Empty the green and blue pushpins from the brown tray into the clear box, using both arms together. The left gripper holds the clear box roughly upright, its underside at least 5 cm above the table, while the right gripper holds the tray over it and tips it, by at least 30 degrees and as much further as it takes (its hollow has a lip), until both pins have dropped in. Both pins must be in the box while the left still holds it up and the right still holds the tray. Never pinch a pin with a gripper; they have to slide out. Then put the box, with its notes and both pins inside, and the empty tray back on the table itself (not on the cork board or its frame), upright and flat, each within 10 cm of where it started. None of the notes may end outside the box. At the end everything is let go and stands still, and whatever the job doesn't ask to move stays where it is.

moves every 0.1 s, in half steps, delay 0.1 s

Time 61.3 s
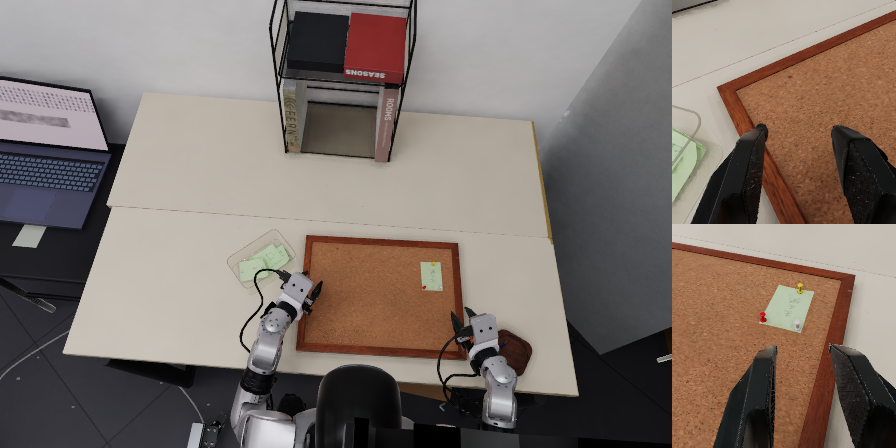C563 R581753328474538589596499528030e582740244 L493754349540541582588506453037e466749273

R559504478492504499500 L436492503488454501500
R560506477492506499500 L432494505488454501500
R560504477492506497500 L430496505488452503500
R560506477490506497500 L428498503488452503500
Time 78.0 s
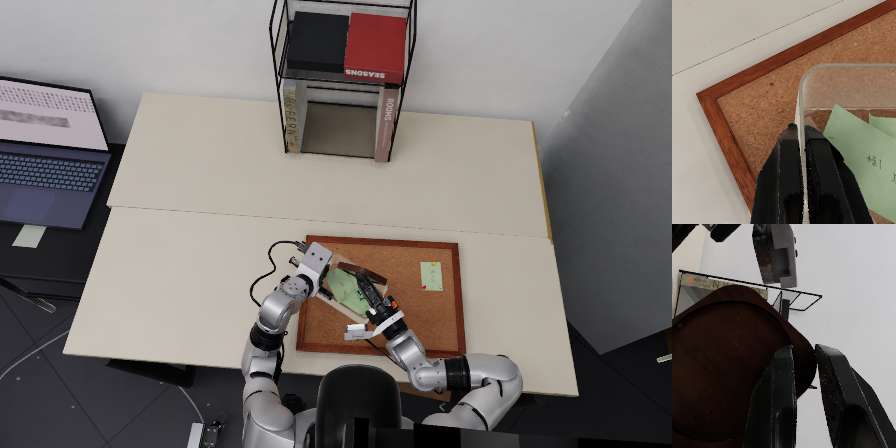C563 R518715336445486582488404476013e585721287 L504747353542563565584499446002e469736296

R506502500
R504502500
R504502500
R504502500
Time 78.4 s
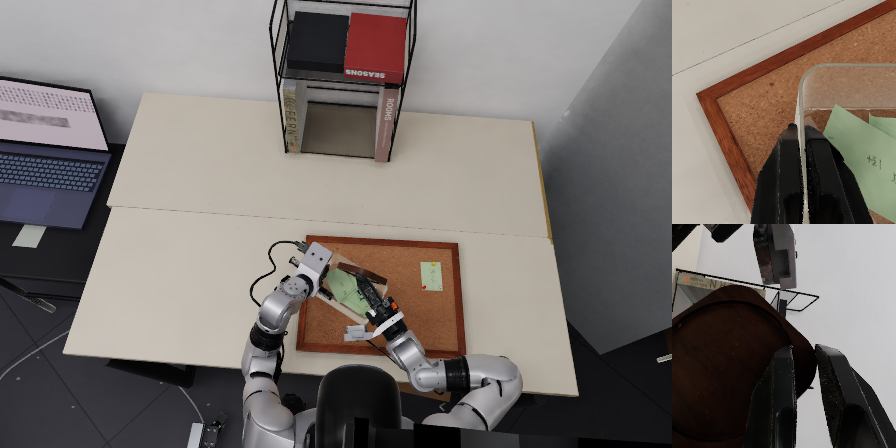C563 R518716336444486582488404475013e585721287 L504747353542563565584499446002e469736296

hold
hold
hold
hold
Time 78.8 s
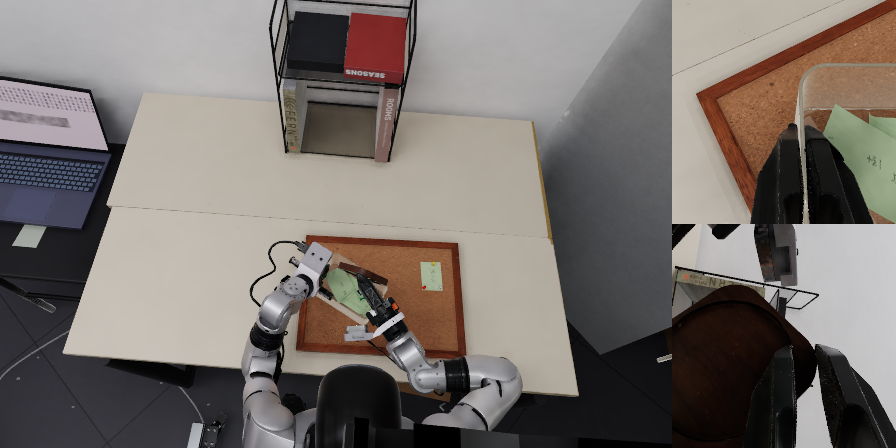C563 R519716336445485582488404474013e585721287 L504747353542563565584499446002e469736295

R525496512494504502490 L486500503
R548490523488506505490 L473502508
R568492525480508507490 L465504509500496498499
R572494519479508512490 L466506507498496498499
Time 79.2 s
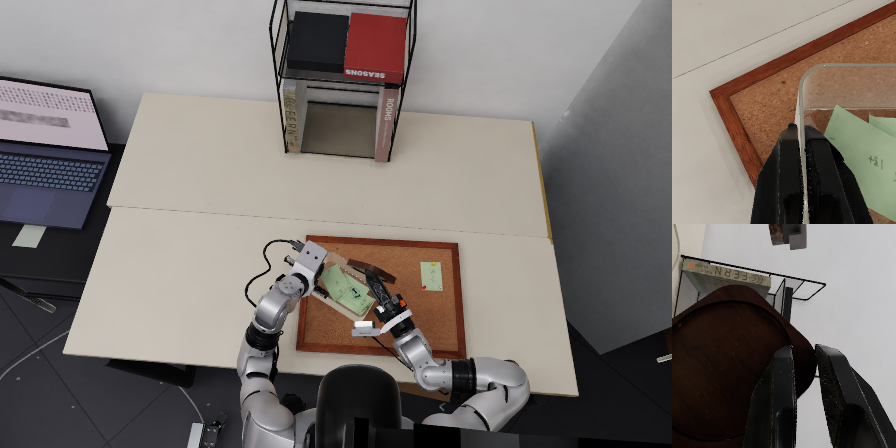C563 R527716339449489585488403480013e589718283 L499748355540563566585501448002e466735295

R573498517479508512490 L464504507500494498499
R547494511489504509490 L471500508
R549498506487506511490 L472500506500494498499
R561506506483508513490 L466500507500490498499e473490492
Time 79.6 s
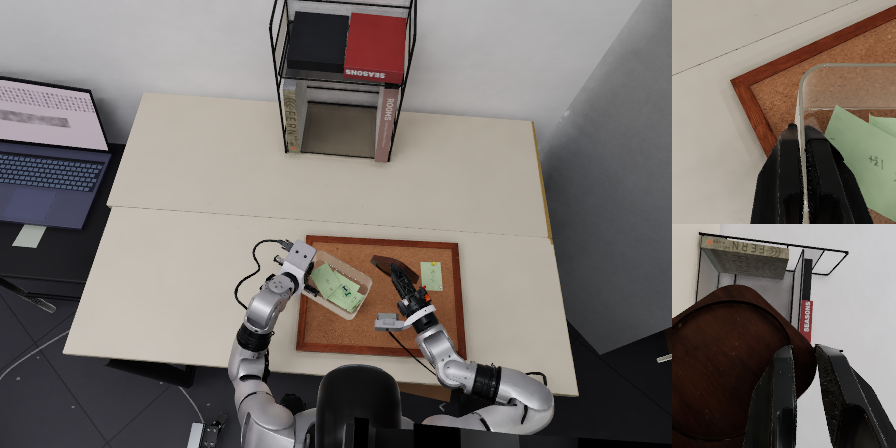C563 R537716341453495588493401491013e595712274 L494748356539563567587500450002e462735293

R581514508477514514490 L454502507500488498499e469490488
R553504506485508513490e511478463 L474502504498494496499
R552506502485508515490e507476465 L474502504500492496499
R562508501483510515490 L464502505500486498499
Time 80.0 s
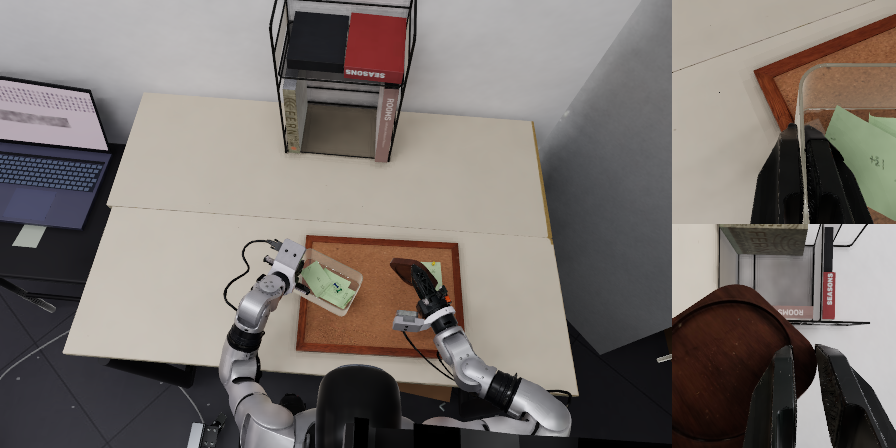C563 R549720341460504592499400504013e597706267 L488749356534564569590500456002e459734292

R572512501481514515490 L458500505500484498499
R572514499479514520490 L454498507500482500499
R574518497478516522490 L450502506500480500499e481496487
R566516497479514520490 L454504503500482500499e479496488
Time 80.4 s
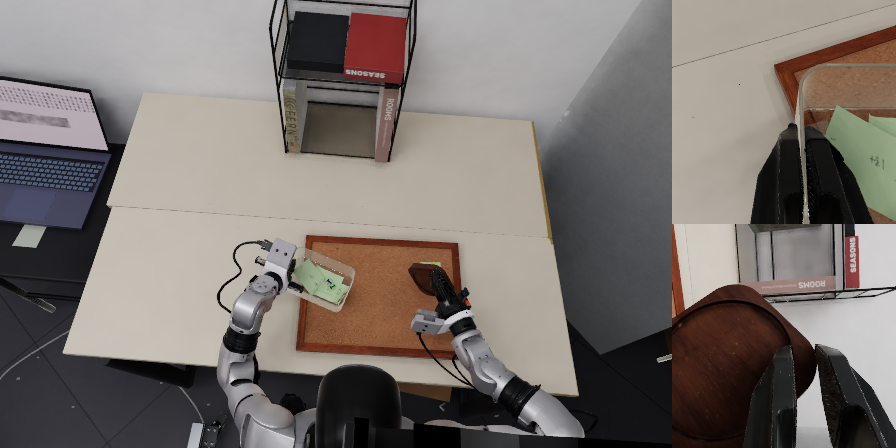C563 R560724340467512594506401515013e598700262 L482749357529563572593500463002e458734291

R568516495480516522490 L458502503500482498499
R572522493478518524490 L462502503500480496499
R564522491480516522490 L462502503500480498499
R563526489478518524490 L462504501500480498499
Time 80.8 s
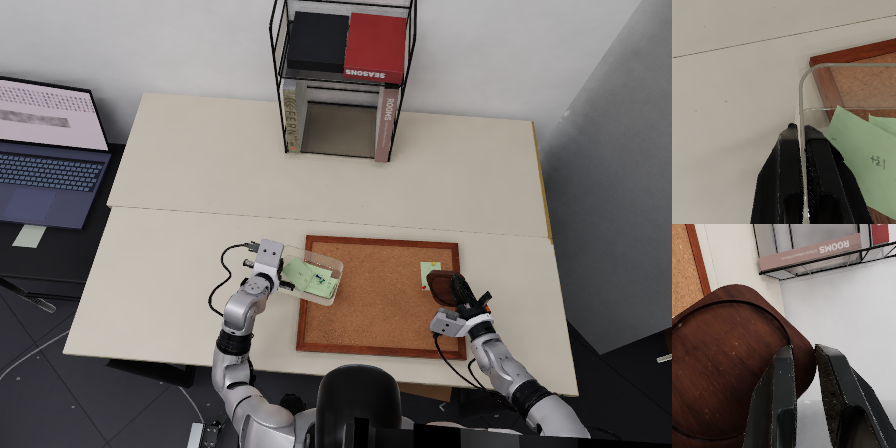C563 R573729339474522594521406528013e596692259 L474750358520563575597500475002e456735289

R571528487476520526490 L458504501500478500499e491500493
R559524490481518519490 L464504501500482500499e489498493
R561524489482518521490 L468504500500480498499
R569530485478520526490 L462504503500476498499
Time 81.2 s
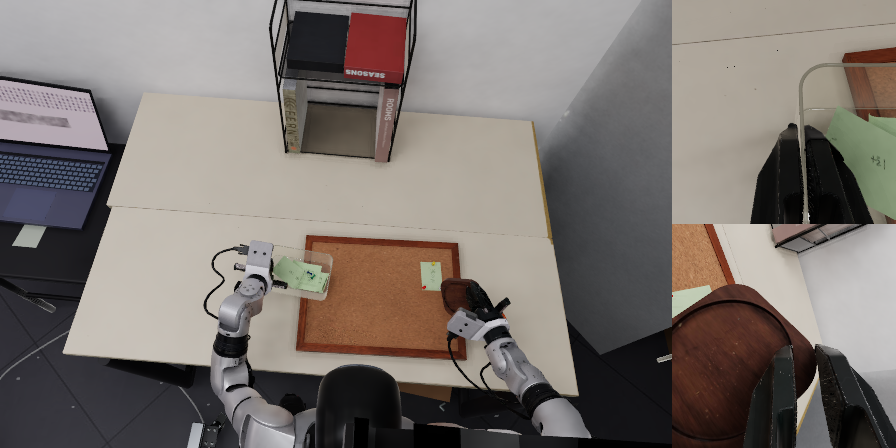C563 R581733336478530593534413536013e596690258 L469751358511563577599500486002e456735288

R559522488481518519490 L466502501500480500499
R559520486482518521490 L464504499498480500499
R565524483480520526490 L460506497498476500499e496502494
R579532478476526534490 L454508497500470500499e498504494
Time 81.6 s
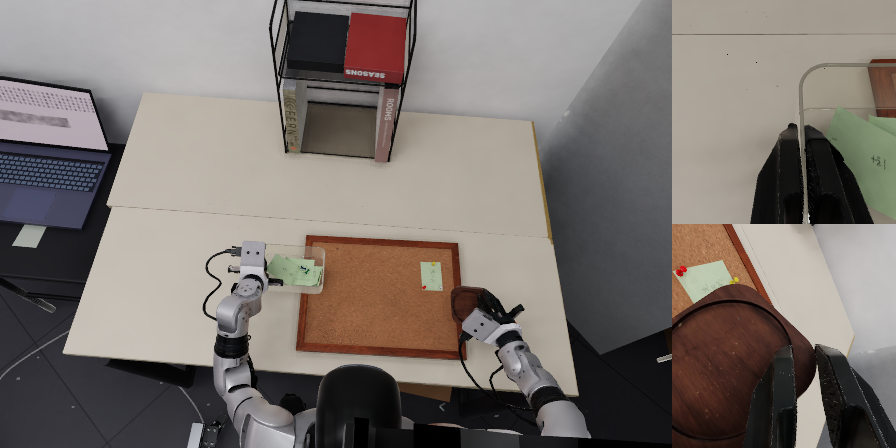C563 R591739333482541590549425544013e596691258 L463752358500563577600501500002e457737288

R578532476477528536490 L458508497500470498499
R572532475479528538490 L460508499500468498499
R572530475481526536490 L456508497500466500499
R570530475483526535490 L458506497502466500499
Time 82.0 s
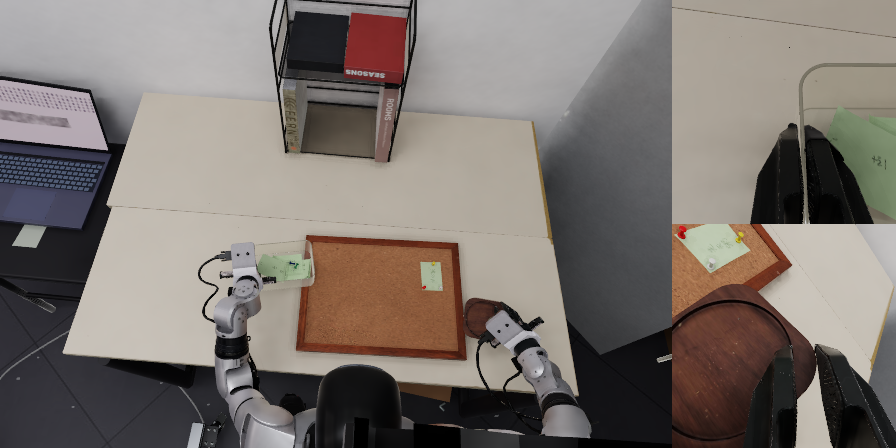C563 R601747329484550585570445546013e597693258 L456754358486564576598500518002e459738287

R570530473483528535490 L456504497502466502499
R566528471483528537490 L454508495500464502499e504504500
R566528469485528537490 L456510495500464502499e504504500
R566530469487528537490 L464512497502466500499
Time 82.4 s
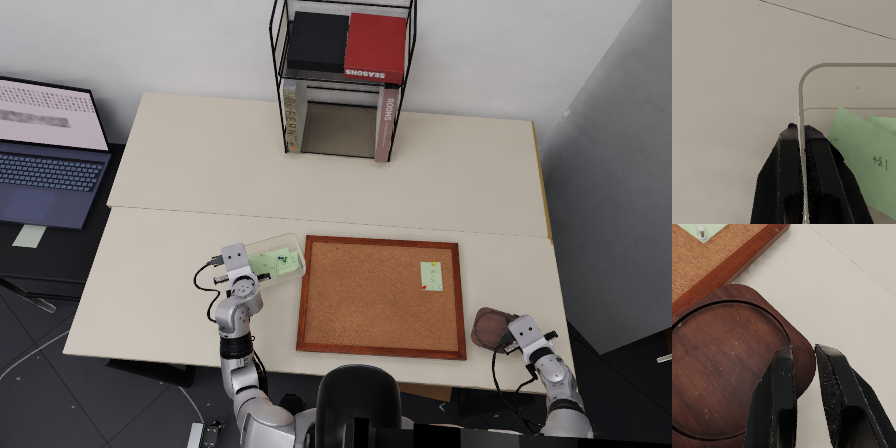C563 R609753324483556581584465542013e598698258 L449756357471563572593501537002e461740287

R564530467487528537490 L471518494500468500499
R560530467489528537490 L469520492500466502499
R556528468489528535490 L471522490500466504499
R545510481495520520490 L479512494500476504499
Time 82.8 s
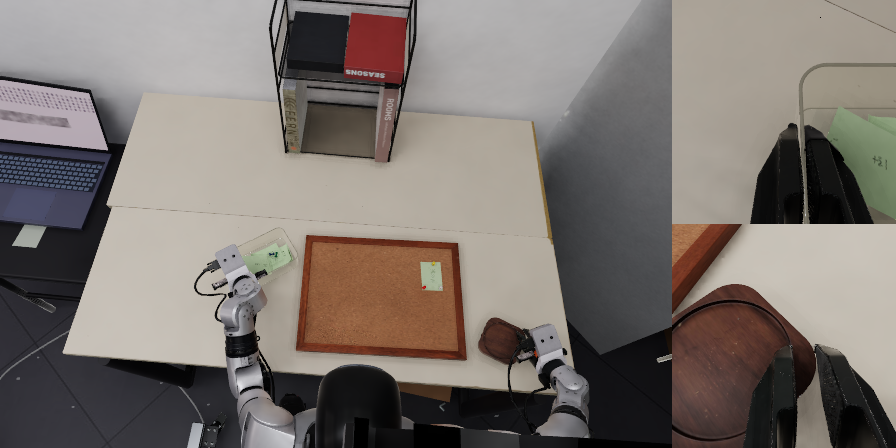C563 R616762319480560578595491531013e598706258 L445759356459564565584499554002e464741287

R533508486501512510490 L488512495500488504499
R527508490504508502490 L490514497500494502499
R525514490504506500490 L494514500
R525508492504504498490 L498512500
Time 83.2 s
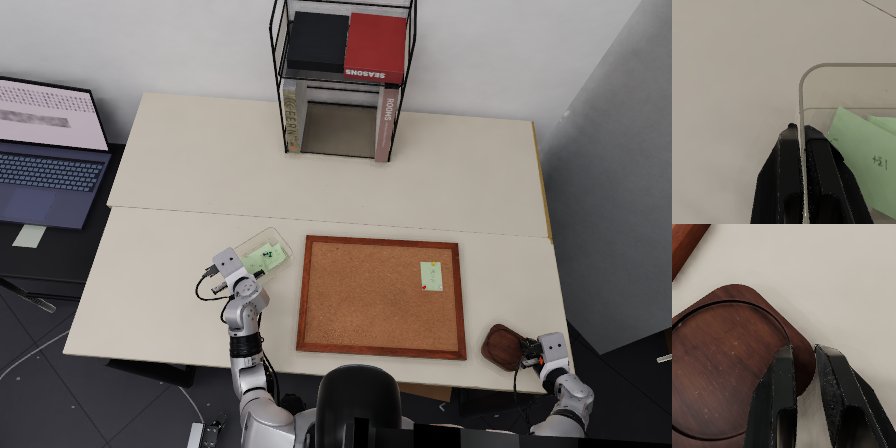C563 R619768315479560577597501525013e598712258 L443762355453564561579499561002e465742287

R525504492502504496490 L500510500
R523500492502504496490 L500508500
R521500492502504496490 L500508500
R520502493 L498508500498500504499
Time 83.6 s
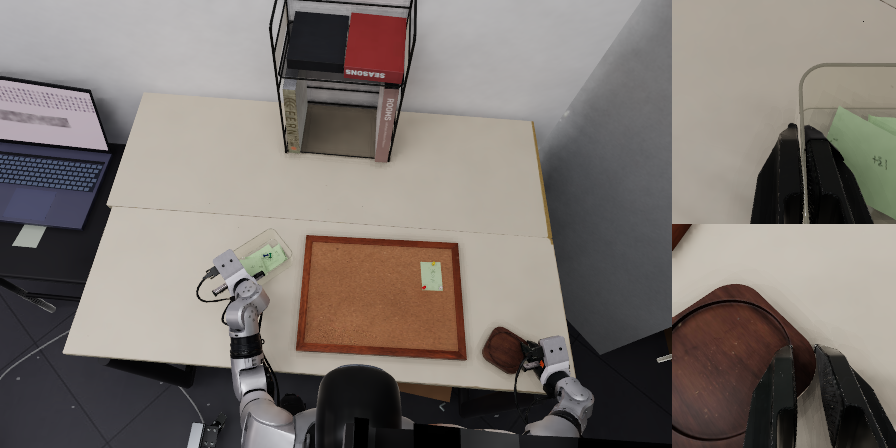C563 R620770315479560578597501525013e597716259 L443764355453564561579499562002e465743286

R521502492 L498508500
R521500492 L500506502
R520498493
R515500491
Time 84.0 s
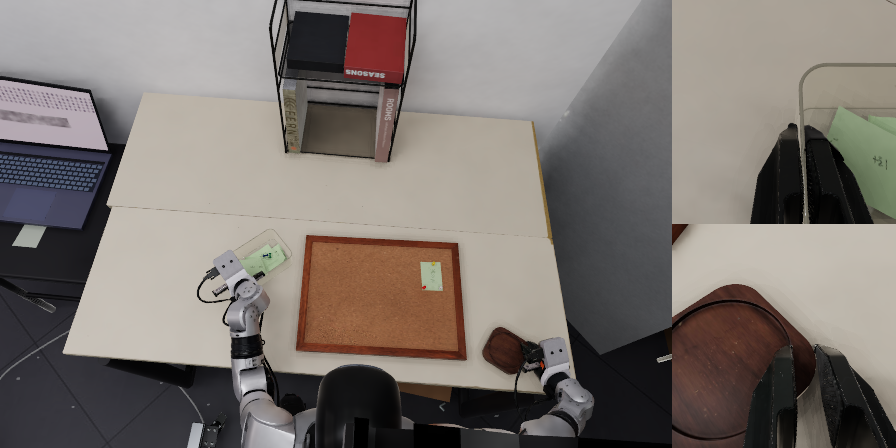C563 R621771315478558579597501526013e597719260 L443765355452563561578499562002e465743286

R515498491
R515498491
R515498491
R513500491
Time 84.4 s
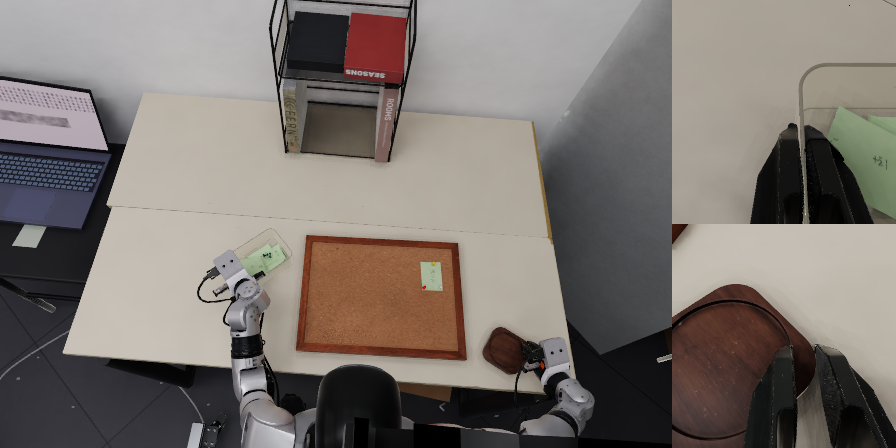C563 R621771315479558579597500526013e597719260 L443765356452563561578500562002e465743286

R510500493
R506500496
R504500496
hold
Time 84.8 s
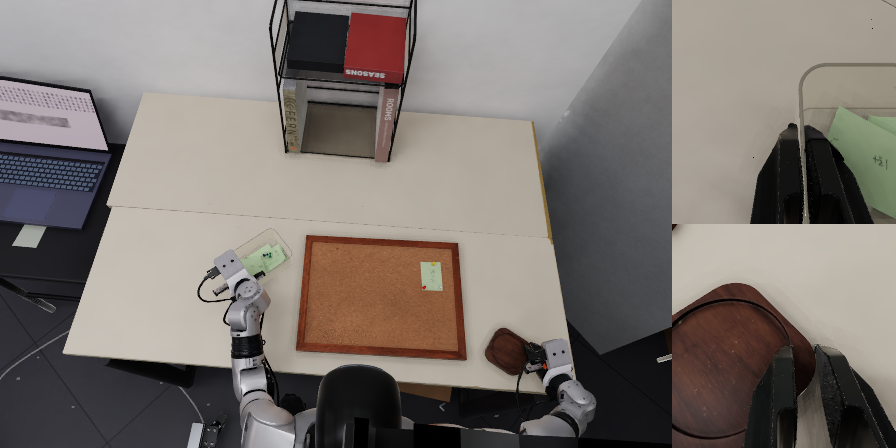C563 R622771314481559579597500524013e597719259 L443765356452563561579500562002e465743286

hold
hold
hold
R500500500500500502540 L500500498500500500540
R500498500500500502540 L500500498500500500540
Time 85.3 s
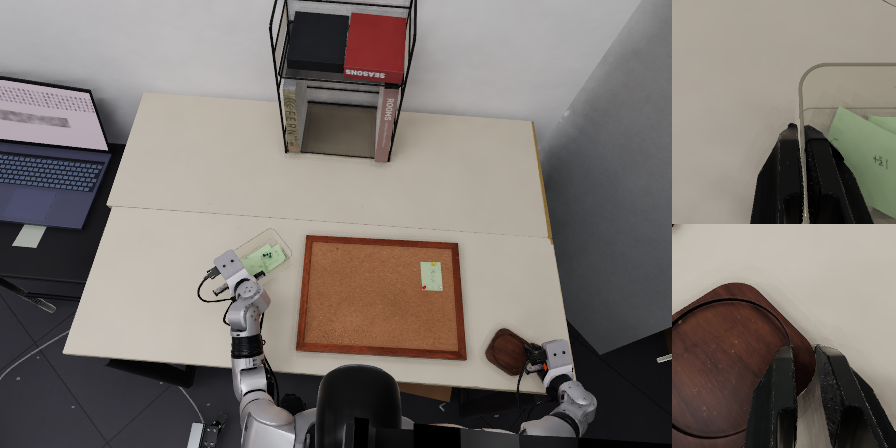C563 R623771313482559578597499523021e597718259 L443766355452564560579502561012e465743286

R498486502502500500540 L498478502506498500540
R494474504502498502540 L498462504506498500540
R496458500502498502528 L502444500504498498538
R500444502506500502513 L508432497504500496523
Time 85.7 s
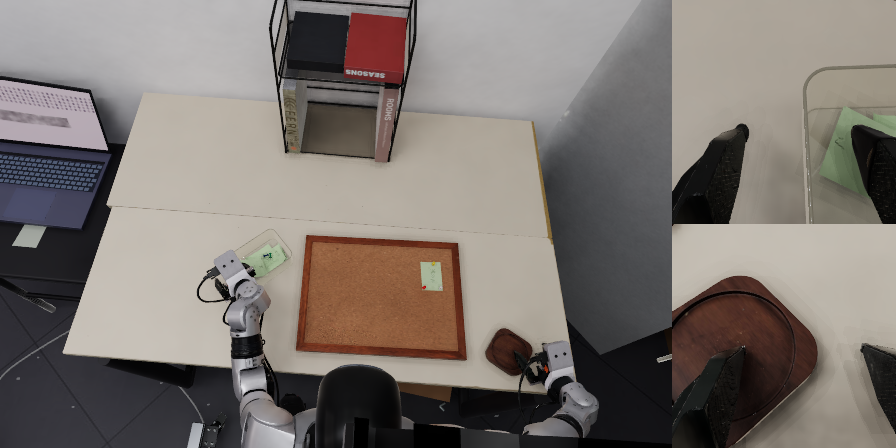C563 R623769312481561577597500524074e597716258 L442763355451563560579503562066e466743286

R500444494506500502500 L513434489504500498508
R499450490506500504500 L521444482
R502462500508500501500 L517466487
R499476508508500501500 L508480495
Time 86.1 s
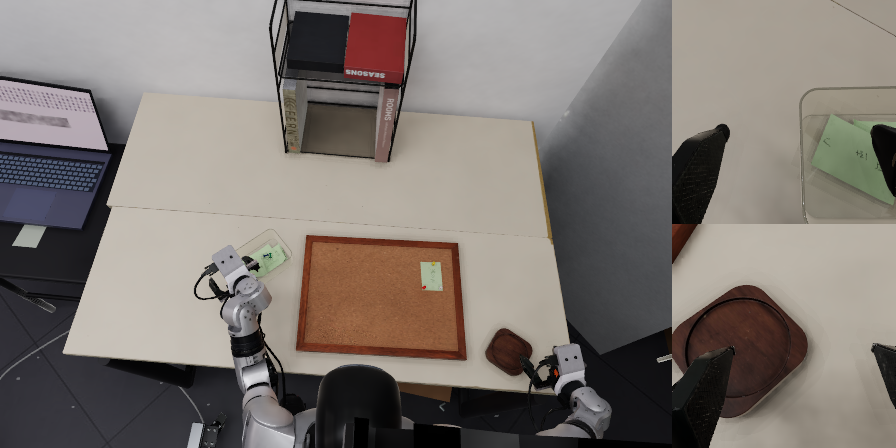C563 R624762308482562577597501523081e598708255 L444752352450563560578502562081e467741289

R499484512508498499500 L504492502
R501488510506498498500 L506494504
R503488510506500498500 L506494504
R503490510 L506494506
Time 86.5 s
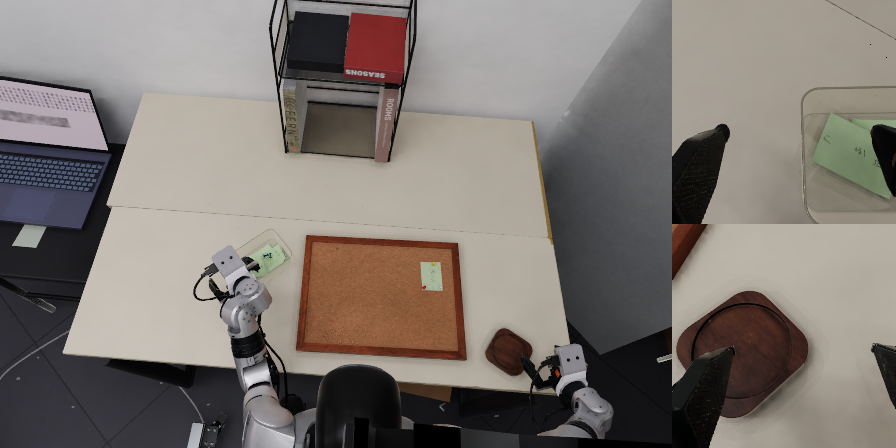C563 R624761308481560577597501523081e598707255 L444752352450563560578502562081e468741290

R501490508 L504496504
R500492506 L502496504
R500496504
hold
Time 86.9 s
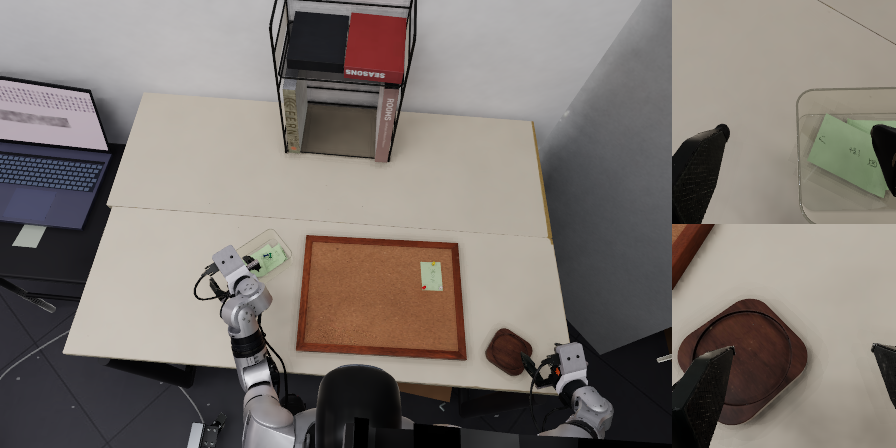C563 R623760309481559578597500524081e598707255 L445751352451563561578501562081e468741290

hold
hold
hold
hold
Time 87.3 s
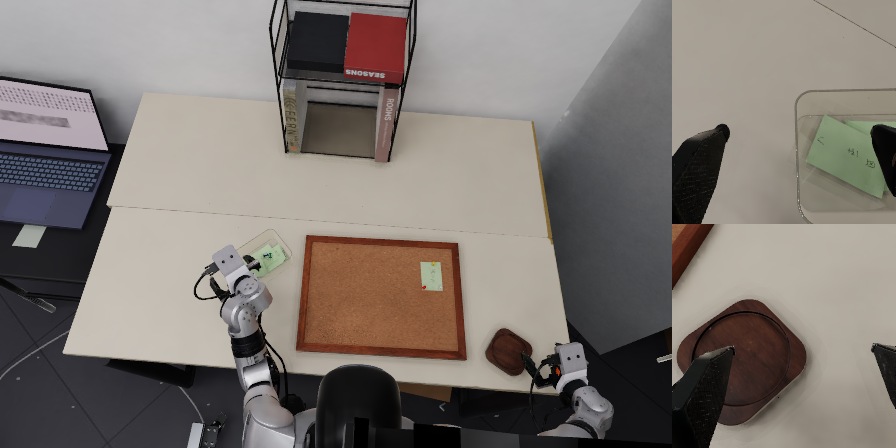C563 R624760309481559578597500523081e598707255 L445751352451563561578501562081e468741290

hold
hold
hold
hold
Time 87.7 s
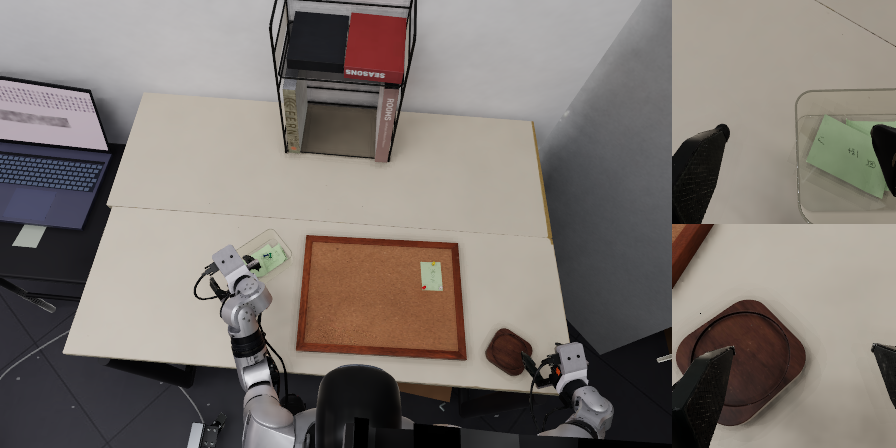C563 R624760309481559579597500523081e598707255 L445751352451563561578501562081e468741290

hold
hold
hold
hold
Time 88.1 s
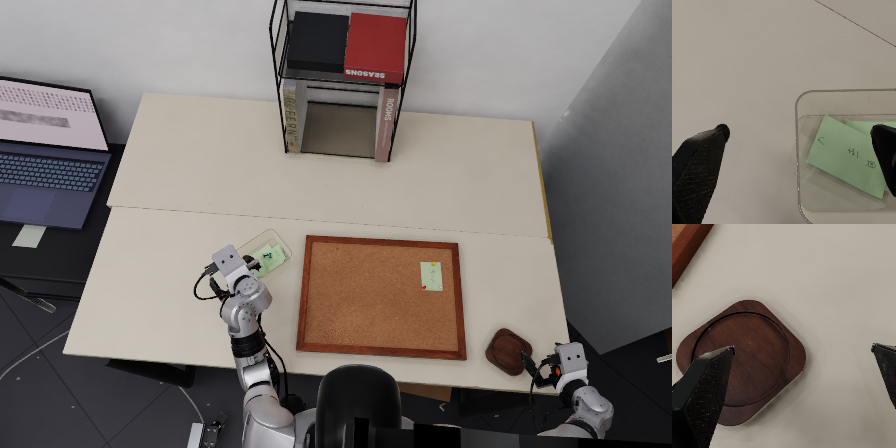C563 R624760309481559579597500523081e598707255 L445751352451563561578501562081e468741290

done
